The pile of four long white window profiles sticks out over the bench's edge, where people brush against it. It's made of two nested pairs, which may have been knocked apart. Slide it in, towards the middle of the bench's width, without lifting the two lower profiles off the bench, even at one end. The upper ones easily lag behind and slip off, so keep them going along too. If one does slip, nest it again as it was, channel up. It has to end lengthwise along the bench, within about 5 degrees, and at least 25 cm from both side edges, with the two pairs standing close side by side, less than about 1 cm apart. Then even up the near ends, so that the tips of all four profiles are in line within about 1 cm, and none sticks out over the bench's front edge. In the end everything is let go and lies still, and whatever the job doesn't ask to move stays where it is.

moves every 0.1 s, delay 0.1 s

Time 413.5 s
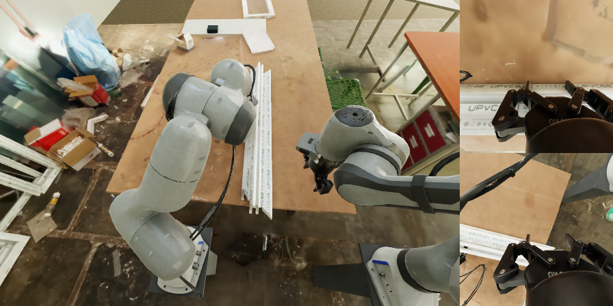C558 R568669326505600501516500401088e638543252 L515709431510600499511500599087e487581334

L512500499
L509500499
L508501499
L508501499
L507501499
L500500500
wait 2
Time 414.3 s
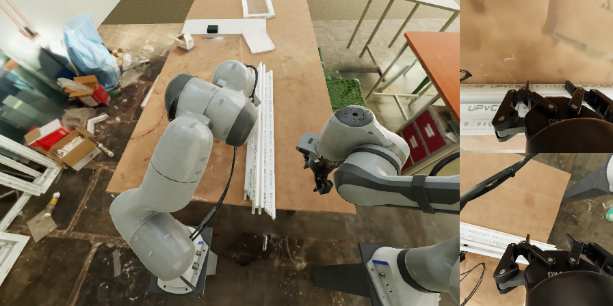C558 R568669326505600501516500401088e638543252 L517709431510599499510500599087e488582333

hold
hold
hold
hold
hold
R500502511502496503460 L492491500
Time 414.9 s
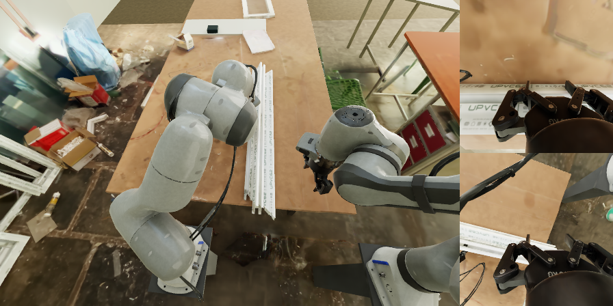C558 R568669326505600501516500401088e638543253 L517709431510599499510500599087e487580333

R501504522504492505460 L484482501
R504509537507487509460 L482472500502494503460
R503512544509484510460 L486470498503488505460
R503513548510483512466 L498473495506483508460
R502512547509482512476 L501475496507479509460
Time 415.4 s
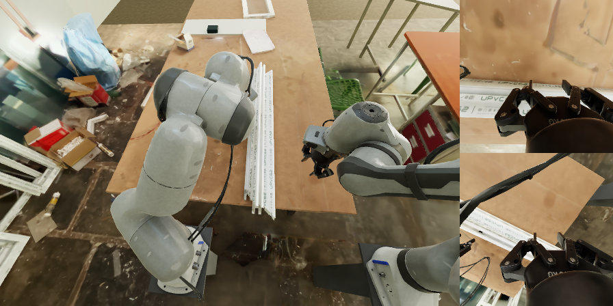C558 R570671343490599512536515408052e636543258 L511697431507600503498497600071e486574328

R501511547509482512486 L501475497507477510460
R500510539507485510495 L501473497507477509465
R498507529505489508500 L499484498504487506474
R499505526504491507500 L501486497504487506484
R500505524505491506500 L498493500503490503493
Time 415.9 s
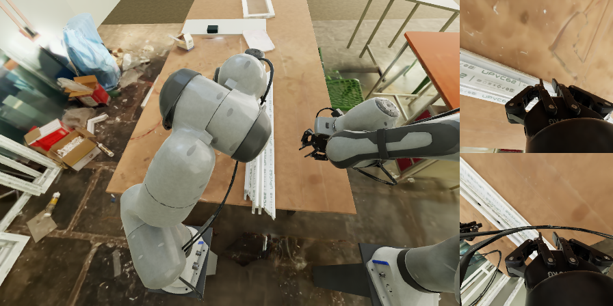C558 R571676362470593520554534423032e630545270 L513686429491599513465485592024e492570317

R500508534507488509500 L503484499505487506500e507498489
R499509543506485509500 L506485497506480507500
R499506535504489506500e496509531 L504488498504487506500
R499504519502495504500e511505523 L505497499501497503500
R496501497503498503500e523500511 L495502503
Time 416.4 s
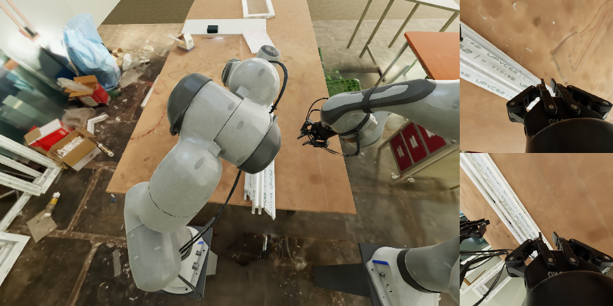C558 R573679378456588520562546437032e625549282 L516680428480597516447475581021e497570312

R494489521509492509500e582514543 L501494502503490503500
R501502522506492508500e584520552 L507493499504490503500
R500501543510485514500e616542573 L514493497505487507500
R492490563515479521500e639563578 L513496498506480507500
R490479582520475527500e655584576 L520497498507477509500
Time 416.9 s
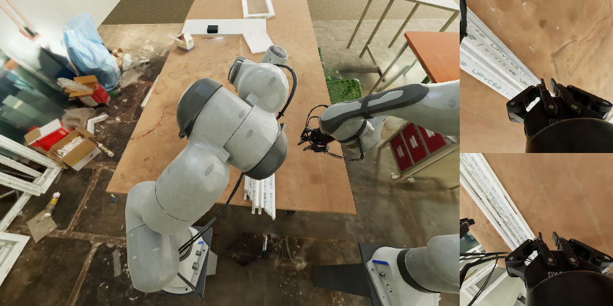C558 R575689377457589516569543442032e636554293 L518679427472594517434468568021e501573310

R493471598523473532500e660607568 L526500496507477509500
R498467603524475532500e646621551 L524504497507477510500
R505472594522478528500e616627534 L524504498507477509500
R508483574517482520500e579614520 L526503498507478508500e512539518
R510495556512486514500e549600513 L525503497506478508500e506541524
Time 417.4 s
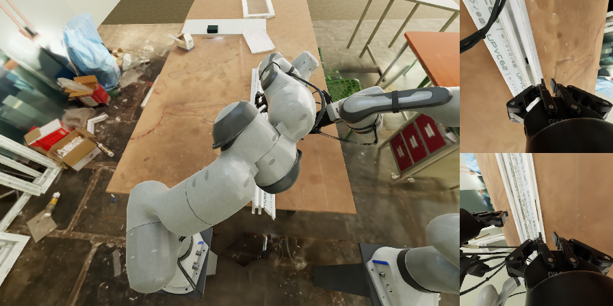C558 R572687404427567512564574478032e678586315 L530681424451586512419450531021e512590311

R508503534506491508500e524572507 L516506500504483506500
R499501518503494504500 L508512502503489505500
R494495508501497501500 L503509502502495502500
R498497504 L502501500
L502496500
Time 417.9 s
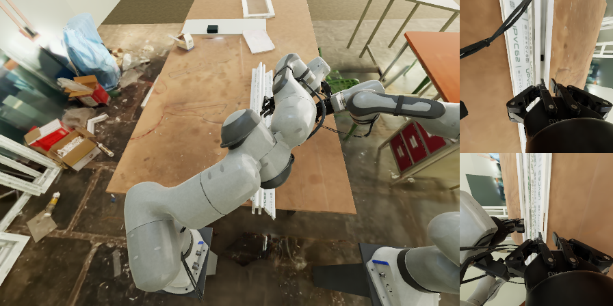C558 R574687417419558508558581494032e689614319 L535685424442582505419442510021e514604320

L500498500
hold
hold
hold
hold
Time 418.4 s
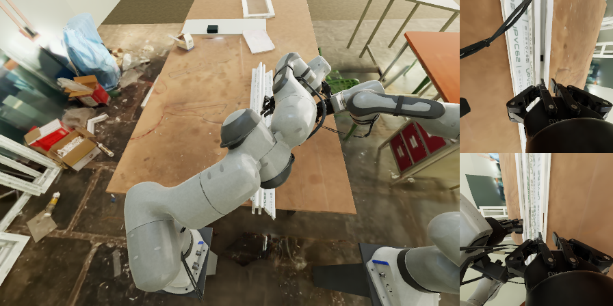C558 R574687417419558508557582493032e689614319 L536684424443582505419442510021e514603319

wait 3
L497501500
L495503501501500500500
L494505500
L497503499
L497502499
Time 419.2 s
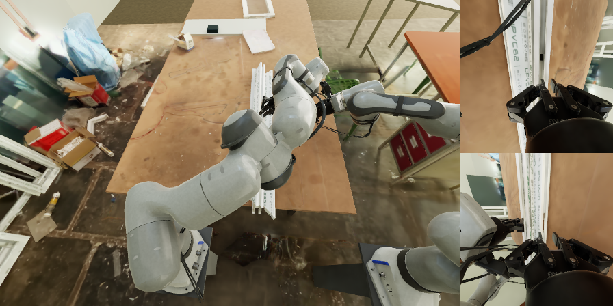C558 R574687417419558508557582493032e689615319 L534686424442581506419442509021e514603319

L496503500
L495504500
L496505499
L497505499
L497505499
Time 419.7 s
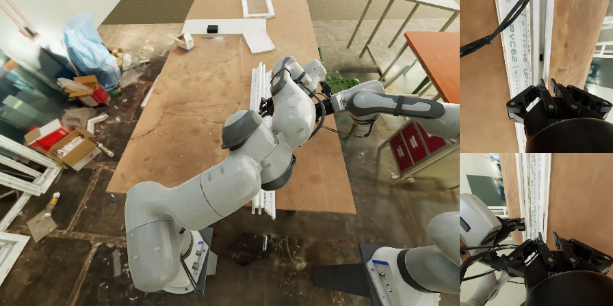C558 R574687417419558508557582493032e689615319 L532687424442581506419442509021e514603318

L497505500
L497505499
L497505499
L499503499
hold
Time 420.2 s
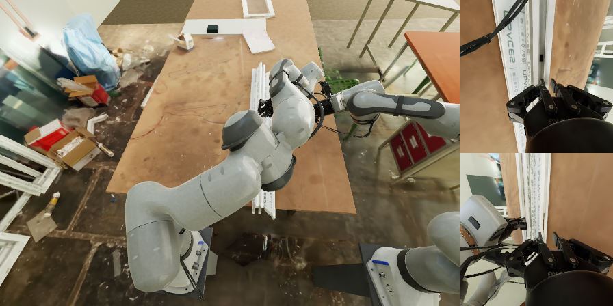C558 R574687417419558508557582493032e689615319 L530690425442581506419442509021e515603318

hold
hold
hold
L501501499500499499479
L501501499500499499479
L501501499500500500481
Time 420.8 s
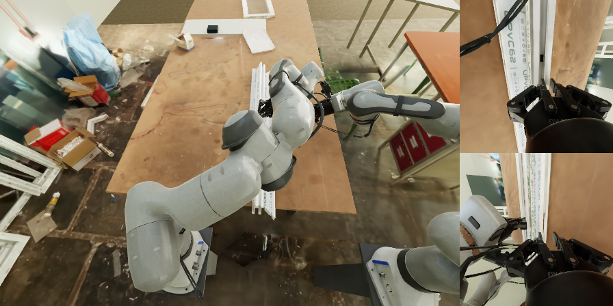C558 R574687417419558508557582493032e689615319 L531690424443582506419442508012e514602318

L500500500500500500488
L500494500500500500488
L500489500500500500488
L499485501500500497490
L497484502500500493490
L495489504499500487490
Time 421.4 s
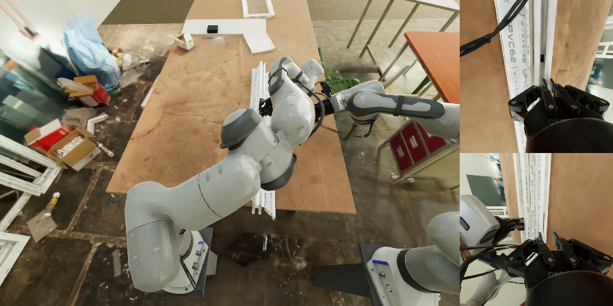C558 R574687417419558508557582493032e689615319 L531687424445584505417445508012e513600317

L495492504498500483490
L496494505498500481490
L496494505499500481490
L496494505499500482490
L496494504499500482490
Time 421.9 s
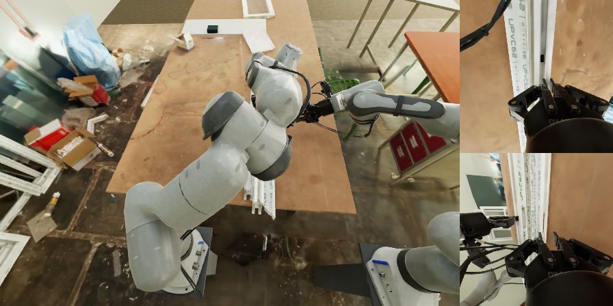C558 R574687417419558508557582493032e689615319 L529684427474596502404474509012e506585317

L497493505498500481490
L497493506499500481490
L498496504499500489490
L501498502500500497490e492494503
L505499500e498498501
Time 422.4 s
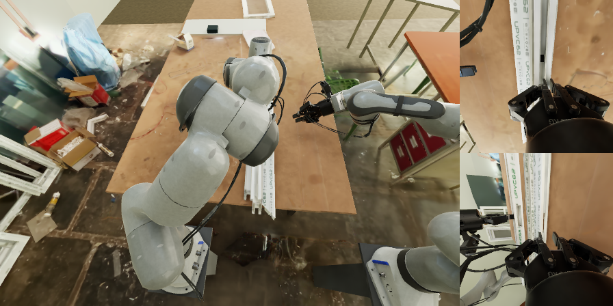C558 R574687417419558508557582493032e689615319 L527682428500600499400500510012e497576319

L502497502
L497495503
L499496502
L501498500
hold
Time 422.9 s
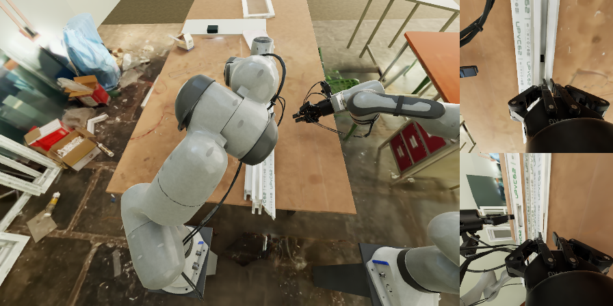C558 R574687417419558508557582493032e689615319 L528682428499600499400500510012e497576320

hold
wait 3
R490506502
R479513504
R470519506
R471519507e484527513
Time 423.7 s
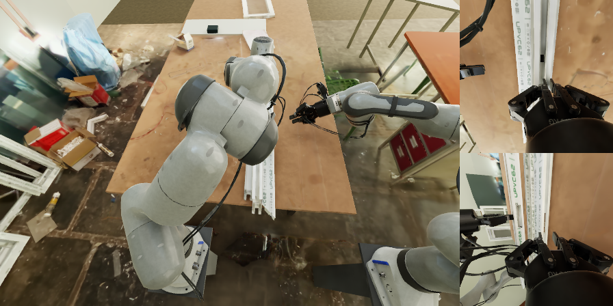C558 R569690418418557507557582493032e687617321 L528681428499600499400499510012e497576320

R479514505e491528508
R487512504
R489509502
R488504504
R489505503e493511503
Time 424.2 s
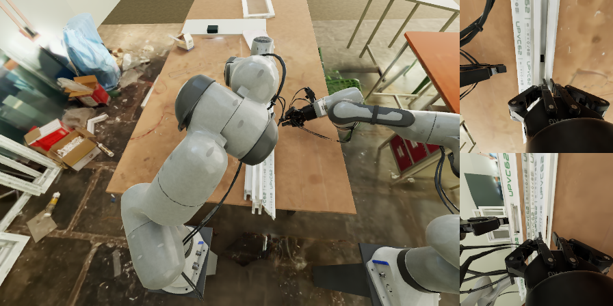C558 R559696420418557507557582493032e680627326 L528682428499600499400499510012e497576320

R495505502e498513501
R496505501
R496503501
R494502502
R493503502
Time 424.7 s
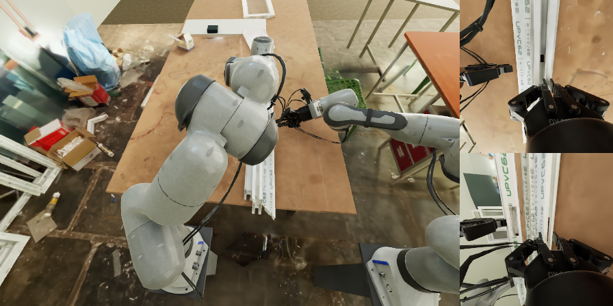C558 R555699420418557508557582493032e678630327 L528682428499600499400499510012e497576320

R495503502
R498502501
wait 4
R498501499
R495503498
R494504498
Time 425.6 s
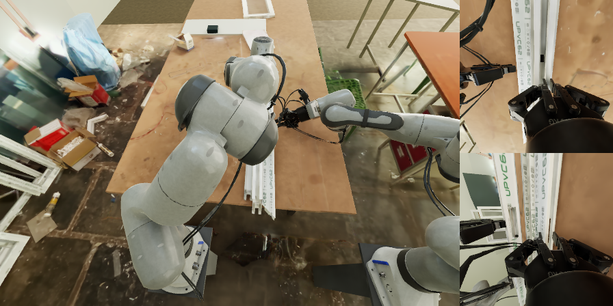C558 R553700421419558508557582493032e676631328 L528682428499600499400499510012e497576320

R493504499
R494504500501500500500
R494503500
R493503501
R493502501
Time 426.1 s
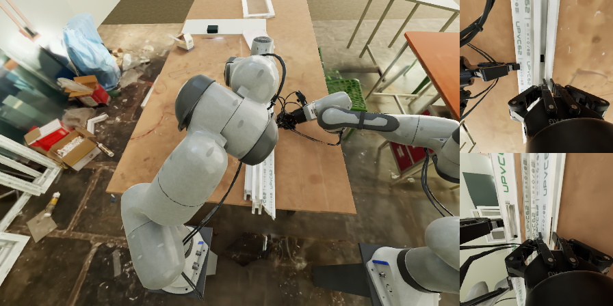C558 R550702420418557508557582494032e674632329 L528682428499600499400499510012e497576320

R494502502
R494502502
R494502502
R494501501
R496501501
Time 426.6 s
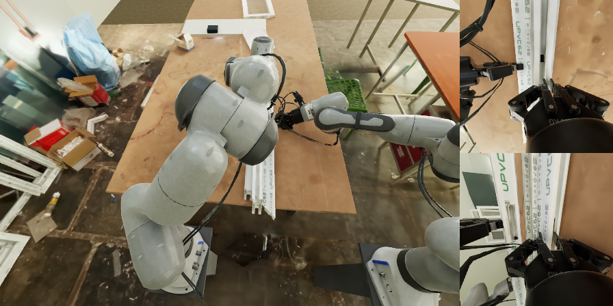C558 R547702420418557508557582494032e672632330 L528682428499600499400499510012e497576320

hold
hold
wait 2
R499500501500500500468
R500499500500500500468
R501496500500500500471
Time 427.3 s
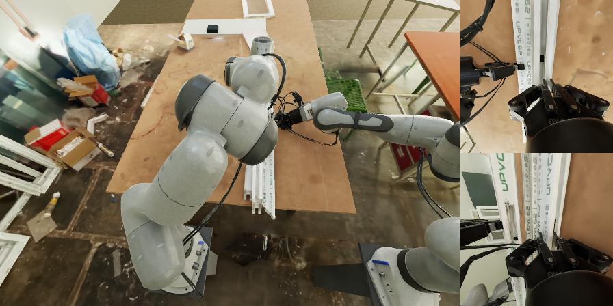C558 R547703420419558508557582494026e671632330 L528682428499600499400499510013e497576320

R502489499501500500478
R504486498501500500478
R506486497500500500481
R509489497500500500486
R511489499500500500488
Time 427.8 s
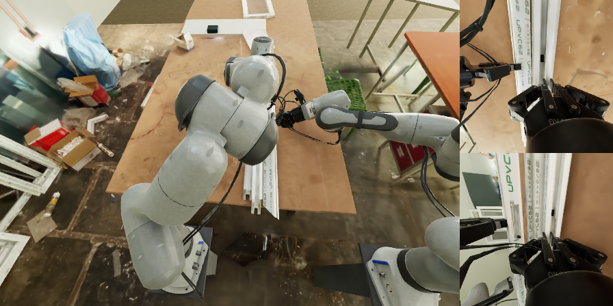C558 R549700420419558509558581494013e673630330 L528682428499600499400499510013e497576320

R506489498500500501488
R501492498500499501488e505501498
R498496499
R499496500
R500495501
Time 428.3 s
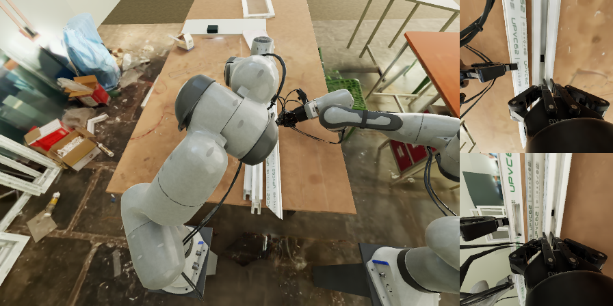C558 R551698419419558508558582494013e676630328 L528682428499600499400499510013e497576320

R500494500
R500497499
hold
hold
hold
